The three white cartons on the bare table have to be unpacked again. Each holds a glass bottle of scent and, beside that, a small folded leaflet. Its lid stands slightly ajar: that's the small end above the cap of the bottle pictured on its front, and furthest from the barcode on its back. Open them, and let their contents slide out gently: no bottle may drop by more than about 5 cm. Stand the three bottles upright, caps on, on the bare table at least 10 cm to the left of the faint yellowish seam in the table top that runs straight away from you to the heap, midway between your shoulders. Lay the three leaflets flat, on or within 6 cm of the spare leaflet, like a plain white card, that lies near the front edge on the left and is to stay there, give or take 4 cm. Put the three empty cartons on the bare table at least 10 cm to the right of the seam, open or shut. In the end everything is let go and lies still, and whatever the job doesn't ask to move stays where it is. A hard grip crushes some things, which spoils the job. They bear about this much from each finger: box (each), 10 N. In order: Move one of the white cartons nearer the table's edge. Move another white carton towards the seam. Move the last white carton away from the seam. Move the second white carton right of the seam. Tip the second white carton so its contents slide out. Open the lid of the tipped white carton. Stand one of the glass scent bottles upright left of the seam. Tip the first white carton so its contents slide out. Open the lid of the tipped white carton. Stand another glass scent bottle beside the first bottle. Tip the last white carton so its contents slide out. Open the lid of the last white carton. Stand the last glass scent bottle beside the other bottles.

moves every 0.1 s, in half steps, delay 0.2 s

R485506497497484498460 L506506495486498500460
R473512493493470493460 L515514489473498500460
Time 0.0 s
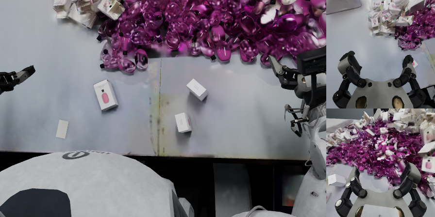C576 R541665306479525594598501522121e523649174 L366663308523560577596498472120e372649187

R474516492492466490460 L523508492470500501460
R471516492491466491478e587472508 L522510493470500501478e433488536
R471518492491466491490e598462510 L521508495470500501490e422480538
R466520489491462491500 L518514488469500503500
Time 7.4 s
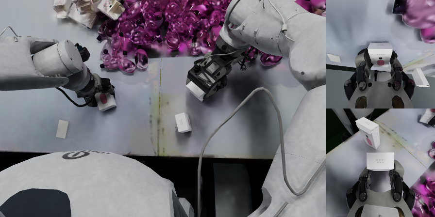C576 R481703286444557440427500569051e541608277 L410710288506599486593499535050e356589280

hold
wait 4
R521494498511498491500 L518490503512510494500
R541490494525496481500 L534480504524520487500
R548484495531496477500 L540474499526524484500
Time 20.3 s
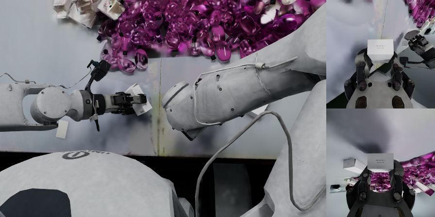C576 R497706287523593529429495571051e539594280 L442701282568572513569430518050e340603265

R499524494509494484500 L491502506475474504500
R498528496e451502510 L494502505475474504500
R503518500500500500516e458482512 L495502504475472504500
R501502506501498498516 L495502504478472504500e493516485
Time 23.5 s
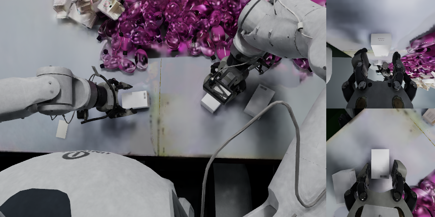C576 R495708284454572447425500566063e545598277 L433704283541591503492500600066e339612259

R500500497 L493484503e491500489
L493486503e491500489
R500500497 L494488501
R498498499 L493490500
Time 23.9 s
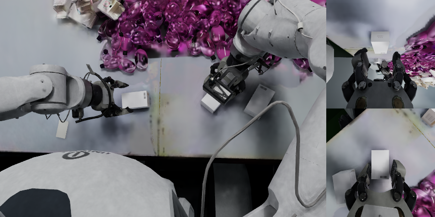C576 R494708284454571447425500566060e545598277 L432700284541591504492500600066e337610258

L494490501
L496494502
L499496502
hold
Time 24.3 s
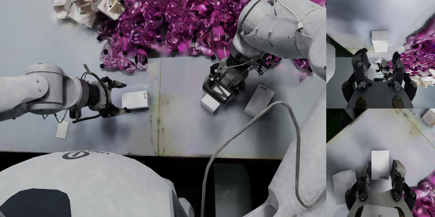C576 R494708284454571447425500566060e545598277 L431699283541591503492500600066e335609257

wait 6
R499506494 L493496500499500494495
R495512489499502502500 L487492501501500488495
R497510490499502502495 L483492500501500488500
R498504496499500502495 L482494495499502487500
R497500500500500500494 L482494497499502487500
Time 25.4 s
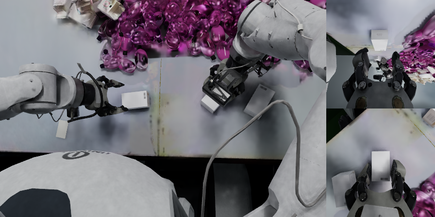C576 R494709283453571447425500566059e545599277 L429697284546589504492500600062e333608254

R499500502500500500494 L480494498501500488500
R498500499500500500494 L481494499501500488500
L481494496499500487500
R497488500 L481494499499500487500
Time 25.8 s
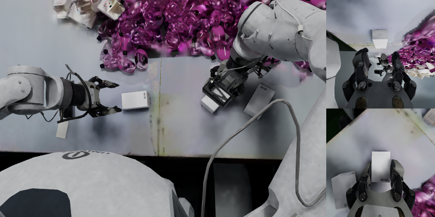C576 R494709282453571447426500567052e545599277 L426695283555584503494500600062e329605249

R499476502 L480496498501500488500
R499452502 L481496499501500488500
R499434502 L482496497500500490500
R498444503 L487498498499500494500
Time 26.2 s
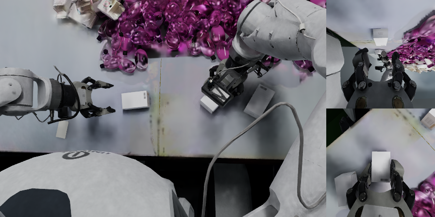C576 R494707282453571447425500566051e546597277 L424693283562578503495500600062e326603245

R482460502498506506500 L485498497500502493500
R465466497495510511500 L484494498501502488500
R446476496494516515500 L480496498499500487500
R435486498494518515500 L481496496499500487500
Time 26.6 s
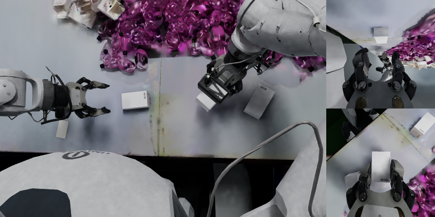C576 R491696282450568447427499569051e550590275 L421691283568573502496500600062e325601241

R433494494493518517500 L478496497498500489500
R430494495492518519500 L478496497498500489500
R433494494492518519500 L479498495501500488500
R433494494493518517500 L477498494501502488500
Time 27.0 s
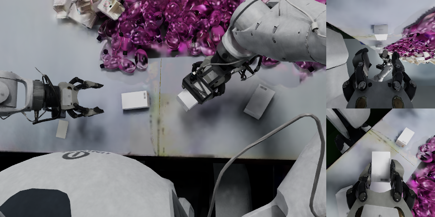C576 R478693282435559452437494578051e551593274 L417689283575566502497501600062e323599238

R431494493491520516500 L479498492498502489500
R433492492490518518500e505542489 L479496495498500489500
R433494492492518519500e505544489 L479496495499500487500
R432494496492520519500 L477498494499500487500
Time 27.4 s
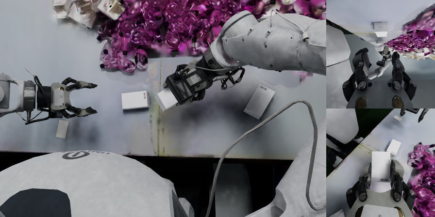C576 R464691282423548459449492586051e550599274 L414687282581558502498500600062e322598236

R431494493491518516500 L477498494498500489500
R430492492493518517500 L477498494498502489500
R431492490492518519500 L477496494498502489500
R434494490490518518500 L477498494498500489500
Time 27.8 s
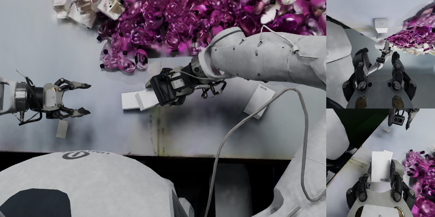C576 R450690282412536469463491593051e549608273 L410685282587550501499500600062e322598235

R433494492490518518500e488554486 L479496495499500487500
R431494493492518519500e485556482 L477498494501502488500
R430494495492520519500 L479496495500502490500
R431494493491518516500 L482496495498500489500
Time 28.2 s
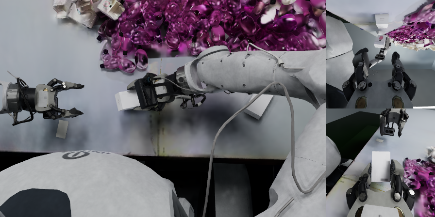C576 R438688281406524478475492597051e547615272 L407683282591542500499500600062e322598235

R460496494494510508500 L489500495499500492500
R466498496496508509500 L490504493499502494500
R460496501495512511500 L489498495500502493500
R456496493495510511500 L488500496500500493500
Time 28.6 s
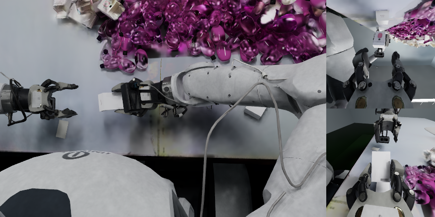C576 R425687280401512489489495599051e542624270 L403681281594535500500500600062e322599235

R475496494497506508500e492526487 L493502495
R481498499497506505500e495522487 L496502495498502496500
R482498502497508505500 L495500494
R480498501497506505500 L495504494500500497500
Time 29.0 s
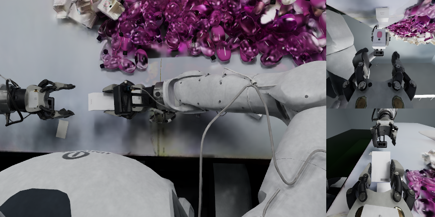C576 R418686280400506495495497600051e539630268 L401680281595530500501500600062e322600235

R482498497497504505500 L496502495
R486498500499504504500 L495504494500500497500
R486498500499504504500 L496502495
R486498500 L496504495
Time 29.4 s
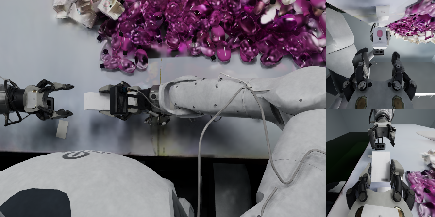C576 R415686280400503499499499600051e537632267 L400679281596528499501500600062e322600235

R487498501498504503500 L498502496500502497500
R490498500 L498502496
R494498498 L498504496
L499504494
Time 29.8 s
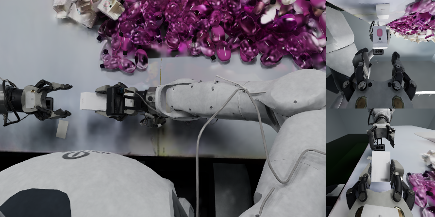C576 R412686280400501501501500600051e535634266 L399679281596526499501499600062e322600235

L501504496
L501504496
L501504496
L501504496
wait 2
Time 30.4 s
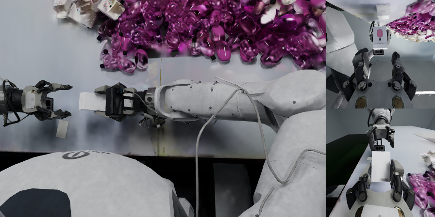C576 R412686280400500502502500600051e535634266 L399679281596526499501500600062e323601236

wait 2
L520506499497502500500
L542512500494504498500
L548510497495504497500
L541510497
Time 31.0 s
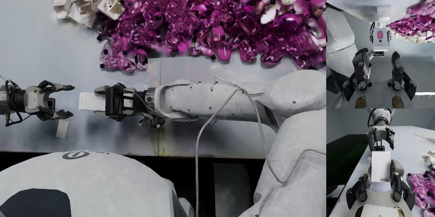C576 R412685280400500502502500600051e535634266 L402680281596526498502501600062e323601237

L521504498500500500495
L508500499500500500495
L500500500500500500494
L499498502500500500494
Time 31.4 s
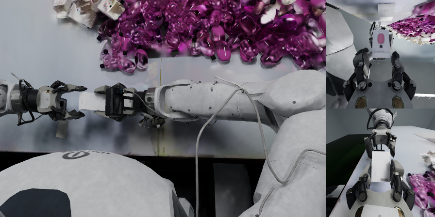C576 R412685280400500502502500600051e535634266 L408682280597526496504502600059e325604239

L499498502500500500494
L499500502500500500494
L500500500500500500494
hold
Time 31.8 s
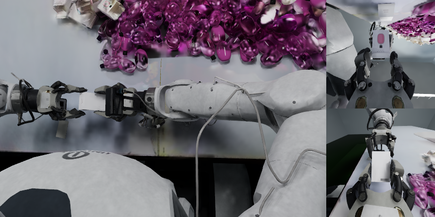C576 R412685280400500502502500600051e535634266 L408682280597526496504502600051e325604239

hold
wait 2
R506494502499500487500 L500494500501500516500
R509490501500500473500 L499490502501500530500
R509480504500500468500 L500482503502502536500
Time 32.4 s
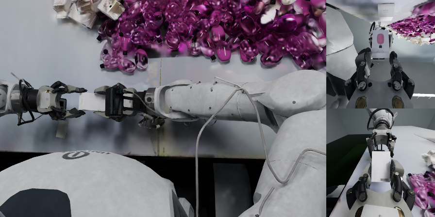C576 R412686279400503502502500600051e535633266 L408682280596528496503503600049e324603238

R509484501500498468500 L499486502503502537500
R509484501499498467500 L500486500503502537500
R507484500500498466500 L500488500502502538500
R506482502501498467500e508466516 L502486501503502537500
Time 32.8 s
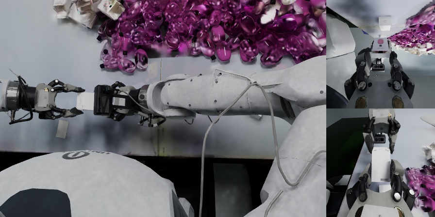C576 R413685280404526501502501600051e541625270 L407682280585553496503503600049e321596234

R506482502501498467500e501470516 L503486502503502537500
R503482502500500466500 L504486501503502537500
R502482504500498466500 L503486502503504537500
R502482504501498467500 L503486502503502537500
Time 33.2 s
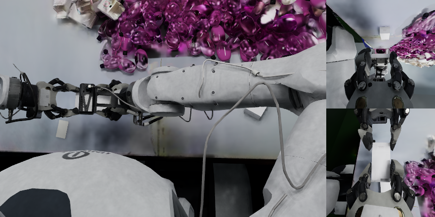C576 R415683279412548500501502600051e542618273 L406681280568573496502503600049e320592232

R502484504501498467500 L505488503505502538500
R503490502501498478500 L503494502503502524500
R502496504503500492500 L500496503501504508500
Re502508497
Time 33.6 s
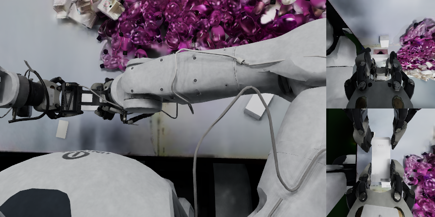C576 R416681279429570499501503600051e536610279 L405680280542590497502502600049e321592236

Re502508497
hold
hold
hold
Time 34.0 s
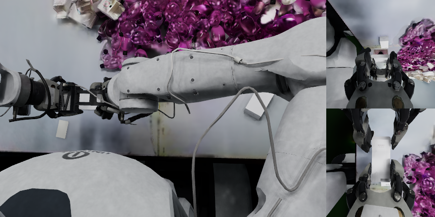C576 R416681280430572499501502600051e535610279 L405679280540591497504502600049e322592237

L502500501500500500519
L502500501500500500520
L499500502500500500513
hold
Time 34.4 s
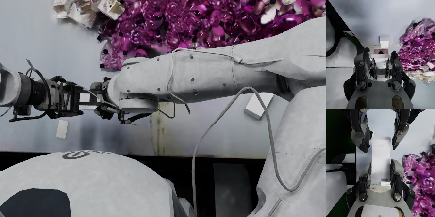C576 R416681280430572499501502600051e536610279 L406679280540591496504502600060e322592237

hold
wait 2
L472496498
L446490494
R486518488 L431496490
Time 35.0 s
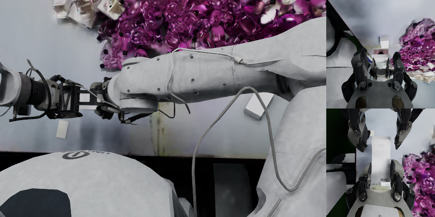C576 R416681280430572500501502600051e536610279 L406679280540591496504502600067e322592237

R472534473500498497500 L432502489502498504500
R466544461 L433514480501496506500
R465542463500498497500 L436522472501498506500
R467544464 L435526467498498506500
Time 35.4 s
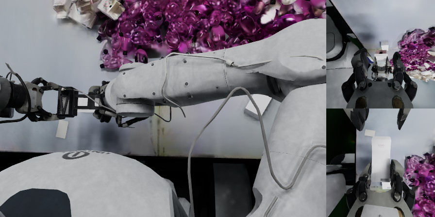C576 R413685277431572499501502600051e531613279 L392678279539592498504501600067e319587226

R465542463501498498500 L437524468498498506500
R465544463 L436524470498498506500
R463542462501498498500e458540487 L436526470498498506500
R466542469500498493500 L434526468500498507500
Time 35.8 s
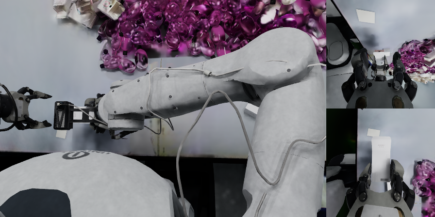C576 R406693271432573500500501600051e523619279 L379683274536593499503500600067e318583218

R468542473498498486500 L435524467500498507500
R468542487499500477500 L437524468498496506500
R470544494499500470500 L437526471498496506500e504476488
R477520498500500466500 L461516480e502482497
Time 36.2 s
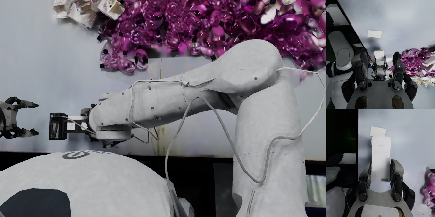C576 R400702265438579499499501600051e512624277 L366687269532595500503499600067e319579211

R484498498499500463500 L484506488
R482484502501500464500e420488485
R483486503501500464500e418492477
R485492497499500480500
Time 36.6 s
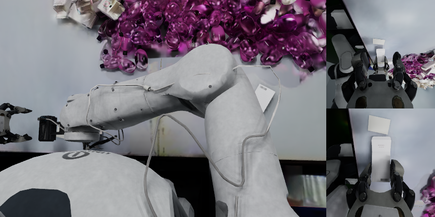C576 R397706265461592498499501600051e496622276 L360690266530596500501500600067e319577210

R490494498
R513492499
R526484498
R530480499
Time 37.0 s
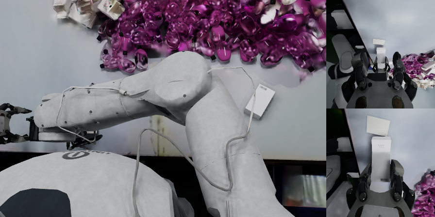C576 R395705265473596499499501600051e488621274 L360690265529596500501500600067e319577210

R530478499e535504510
R530478499e536506508
R530480496
R530480496 L519506501
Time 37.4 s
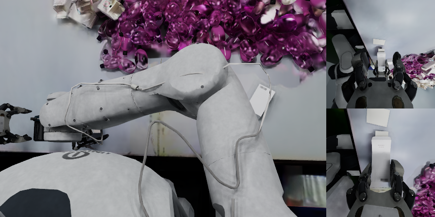C576 R402701265473596499499501600051e494620277 L360690265529596500501500600067e319577210

R530478499 L536510501
R543478501497488505500 L551512497
R558478504493476510500 L549514493
R561480511493476510500 L545512492
